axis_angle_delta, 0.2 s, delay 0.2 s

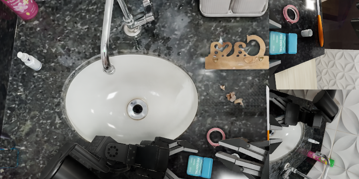R 210 -64 163, 31 91 -28, 93 -24 27, 17. L 180 6 19, -11 -82 -56, -99 13 0, 62. Camera 174 -5 859, 21 17 -96, 4 -99 -16

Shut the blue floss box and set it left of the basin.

right position: 0.0 0.0 0.0; gripper: 1.6
left position: 0.0 -0.6 -0.3; rotation: -0.37 -0.76 0.54 0.6; gripper: 3.4
